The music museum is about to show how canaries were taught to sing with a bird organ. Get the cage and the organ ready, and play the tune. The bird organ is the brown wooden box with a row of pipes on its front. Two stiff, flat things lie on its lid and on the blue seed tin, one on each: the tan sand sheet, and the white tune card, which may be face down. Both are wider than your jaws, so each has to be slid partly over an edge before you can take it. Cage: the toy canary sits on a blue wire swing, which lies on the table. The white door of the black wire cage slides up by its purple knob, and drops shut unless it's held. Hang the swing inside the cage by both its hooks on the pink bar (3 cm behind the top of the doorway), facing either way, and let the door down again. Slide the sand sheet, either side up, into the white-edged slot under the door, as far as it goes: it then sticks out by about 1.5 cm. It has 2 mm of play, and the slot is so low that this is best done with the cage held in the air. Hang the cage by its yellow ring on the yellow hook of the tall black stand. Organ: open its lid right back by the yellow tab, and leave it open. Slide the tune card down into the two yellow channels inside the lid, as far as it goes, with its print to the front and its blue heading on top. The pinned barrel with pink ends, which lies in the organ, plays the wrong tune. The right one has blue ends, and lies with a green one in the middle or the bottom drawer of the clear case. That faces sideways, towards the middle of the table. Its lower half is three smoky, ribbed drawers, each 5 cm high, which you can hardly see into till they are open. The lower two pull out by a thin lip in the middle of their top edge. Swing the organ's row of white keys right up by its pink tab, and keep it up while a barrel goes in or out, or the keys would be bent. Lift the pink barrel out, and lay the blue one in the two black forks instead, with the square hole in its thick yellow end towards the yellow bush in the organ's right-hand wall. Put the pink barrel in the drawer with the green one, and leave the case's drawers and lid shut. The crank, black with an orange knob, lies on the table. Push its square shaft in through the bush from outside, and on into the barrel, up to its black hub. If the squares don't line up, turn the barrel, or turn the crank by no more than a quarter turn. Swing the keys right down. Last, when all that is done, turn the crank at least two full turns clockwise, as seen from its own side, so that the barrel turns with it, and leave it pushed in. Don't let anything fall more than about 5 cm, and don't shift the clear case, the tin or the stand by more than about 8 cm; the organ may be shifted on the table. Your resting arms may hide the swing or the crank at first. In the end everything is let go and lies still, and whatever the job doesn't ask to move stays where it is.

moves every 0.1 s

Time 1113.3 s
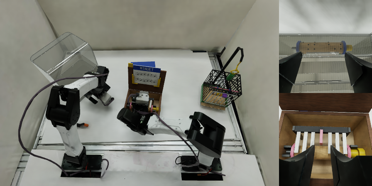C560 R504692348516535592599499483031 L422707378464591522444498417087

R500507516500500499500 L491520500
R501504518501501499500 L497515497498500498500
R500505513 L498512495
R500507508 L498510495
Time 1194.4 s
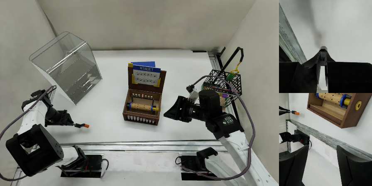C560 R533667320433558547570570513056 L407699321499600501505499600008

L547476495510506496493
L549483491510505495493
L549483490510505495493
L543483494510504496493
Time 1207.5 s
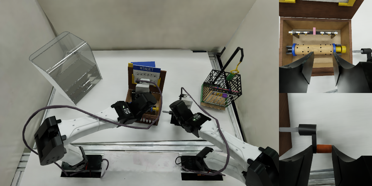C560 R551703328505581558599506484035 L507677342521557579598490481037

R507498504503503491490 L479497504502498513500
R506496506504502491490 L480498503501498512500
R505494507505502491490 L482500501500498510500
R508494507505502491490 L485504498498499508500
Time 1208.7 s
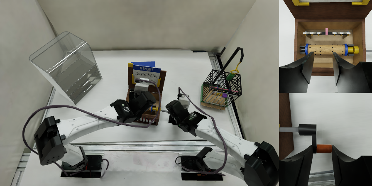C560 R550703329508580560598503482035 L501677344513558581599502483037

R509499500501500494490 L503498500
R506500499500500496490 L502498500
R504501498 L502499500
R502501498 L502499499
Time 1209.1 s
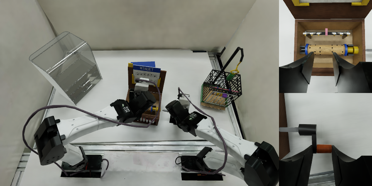C560 R552702330512579560598499482035 L501676344513558581599502483037

L502499499
hold
hold
hold
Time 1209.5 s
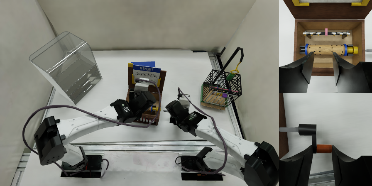C560 R552703329513579560598498482035 L501676344513558581599502483037

R495501501
R491501502
R492501502
R494500502
R496500501500502500490
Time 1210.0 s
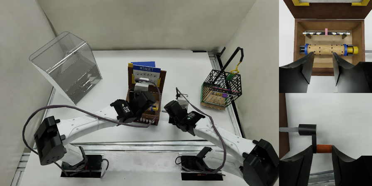C560 R550703329512579560599497484035 L501676344513558581599502483037

R495501499499503500490
R492501500
R492501501499503500490
R492500502500503501490
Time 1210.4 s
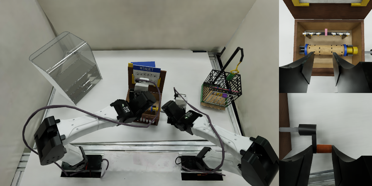C560 R549703329513580559599495484035 L501676344513557581599501483037

R491499504501502502490
R489498505502502504490
R487498506502501505490
R487498505502501505490
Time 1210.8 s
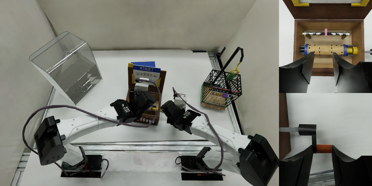C560 R549703329515580558598493483035 L501676344513557581599501483037

R487497505502501505490
R487497505502501506490
R487497505502501506490
R487498505502501506490
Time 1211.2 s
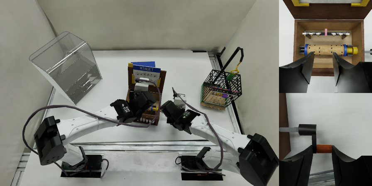C560 R549703329516579559598493483035 L501676344513557581599501483037

R487498505502501506490
R488497505502501506490
R488497505502500506490
R488497505502500506490
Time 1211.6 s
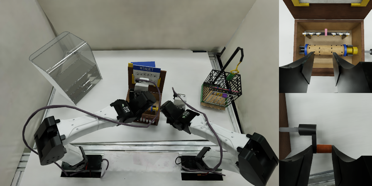C560 R549704329517580558598493482035 L501676344513557581599501483037

R489497505502499506490
R489496505502499505490
R490496505502499505490
R490496505502499505490
R490496505502499505490
R490496505502499505490
R490496505502499505490
R490496505502499505490
R490496505502499505490
R490496505502499505490
R490496505502499505490
R499499503501498504490
R506502501500496503490
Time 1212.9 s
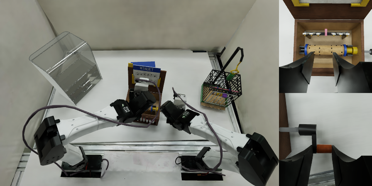C560 R548704329516580558598493481035 L501676344513557581599501483037

R506502500500496503490
R511501500500496502490
R516502498501497501490
R515504497
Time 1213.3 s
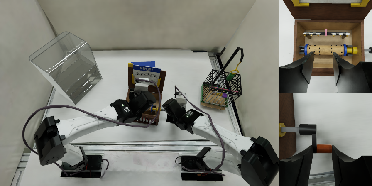C560 R547702331509579560599501484036 L501676344513557581599501483037

R514504496500500497490
R508500499501502496490
R507501498500502495490
R506502497499502495490
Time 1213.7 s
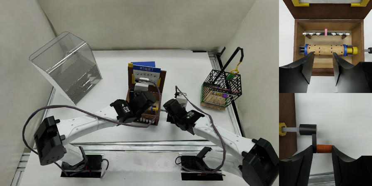C560 R547702331507579561599502485036 L501676344513557581599501483037

R507502497499502495490
R510502497499502495490
R513502496499502495490
R514502496499502494490
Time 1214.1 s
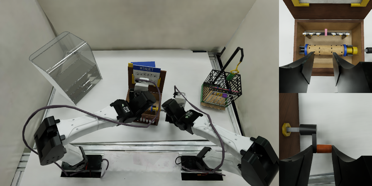C560 R545702332507579561599503485035 L501676344513557581599501483037

R514502496499502494490
R514502496499502494490
R514502496499502494490
R513502496499502494490
R513502496499502495490
R513502496499502495490
R512502496499502495490
R511502496499501496490
R508503497498501497490
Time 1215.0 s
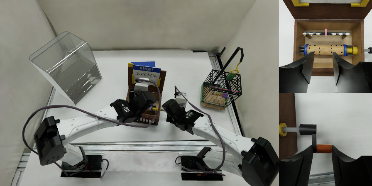C560 R547701331509579561599501484035 L501676344513557581599501483037

R506503497498500497490
R503504497
R501504497
R500504497
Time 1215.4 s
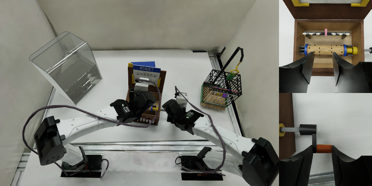C560 R548701331511578561599499483035 L501676344513557581599501483037

R500504498
R500504498
R500503499
R499503499
R499503499
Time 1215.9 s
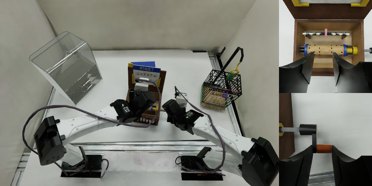C560 R548702331511579561599498484035 L501676344513557581599501483037

R499502499
R499502499
R499502499
R499502499
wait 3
R498504498502500500490
R497507498504501499490
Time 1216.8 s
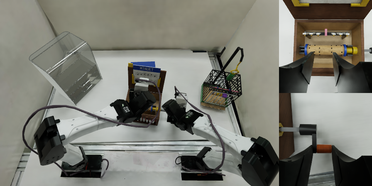C560 R548702331512579560599498484036 L501676344513557581599501483037

R493507499507502499490
R491507501509503499490
R489507499509503500490
R486507499508502501490
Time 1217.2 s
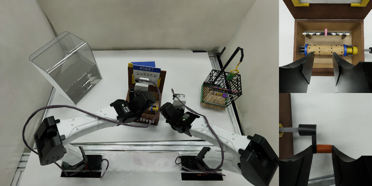C560 R547703331516574565598494483036 L501676344513557581599501483037

R482505500506501503490
R480502501504501505490
R479499502503500507490
R478497502502499508490
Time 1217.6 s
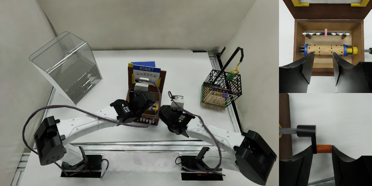C560 R547704331521571567598490480036 L501676344513557581599501483037

R475495502502498508490
R472495503502498509490
R470494503502498510490
R468494504502497511490
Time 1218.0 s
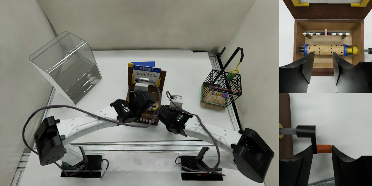C560 R545704331521572567598490481036 L501676344513557581599501483037

R471494503502497511490
R479494502502498509490
R481494502502499509490
R481494502502499509490
R481494502502499509490
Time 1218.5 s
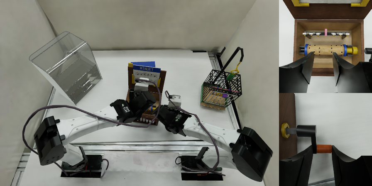C560 R544704331520572567598491481035 L501676344513557581599501483037

R481494502502499509490
R481494502503499508490
R482494502503498508490
R484493503502498507490
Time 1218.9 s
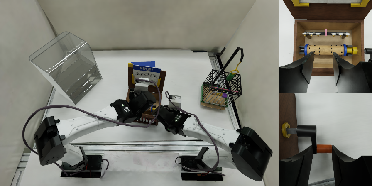C560 R543704331520572567598492480035 L501676344513557581599501483037

R485493503502497507490
R485493503502497506490
R485494503502497506490
R485494503502497506490
R486494503502497506490
R487494504502498506490
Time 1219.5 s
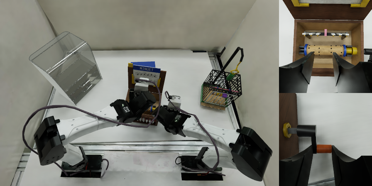C560 R542704331519572567598493480035 L501676344513557581599501483037

R487494504502498506490
R488494504502498506490
R488494504502498505490
R488494504502498505490
R489494504502498505490
R489494504502498505490
R489494504502498505490
R490494504502498505490
R490494504502499505490
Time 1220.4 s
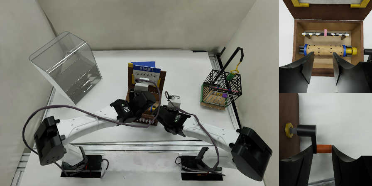C560 R541704331516572567598495481035 L501676344513557581599501483037

R491494504502499504490
R498496502
R500496503
R500496503
R500496503
R500496503
R500496503
R500496503
R500496503
R500497503
R500497502
R500497502
R500499500496501502490
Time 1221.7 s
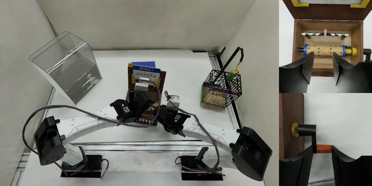C560 R539704331514572567598497482035 L501676344513557581599501483037

R500502498490501503490
R500503495486500503490
R500505494483499502490
R500506495484499501490
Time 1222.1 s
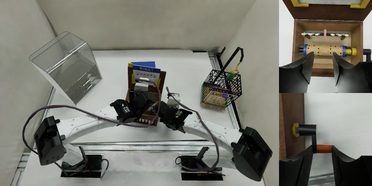C560 R539702331512579560598498482035 L501676344513557581599501483037

R499506496484499501490
R497504499488501502490
R495503502493502502490
R495504503496502502490
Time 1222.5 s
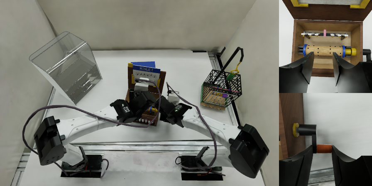C560 R539701331512584552598498482035 L501676344513557581599501483037

R496504503498502502490
R496505503
R497505503
R497505503
R497505503
R497505503
R497505503
R497505503
R497505503
R497505503
R497505503
R497505503
R498504500493500502490
R500502496487499502490
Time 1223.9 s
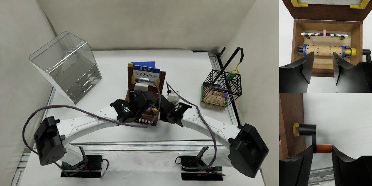C560 R539701331511585551598498482035 L501676344513557581599501483037

R500501494482498502490
R500502491480498503490
R500503491480498503490
R500504491480498504490
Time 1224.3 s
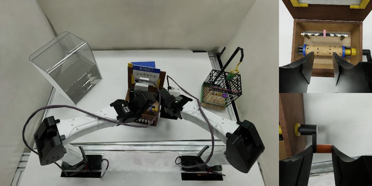C560 R539699331509591540598498482035 L501676344513557581599501483037

R500505491479498504490
R500505490479498504490
R500505490478498504490
R500504489478499504490
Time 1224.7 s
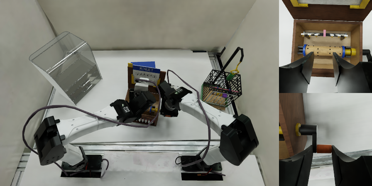C560 R539698332506596527599498483035 L501676344513557581599501483037

R500504489478499504490
R500504489478499504490
R501504489478499505490
R500503489477499505490
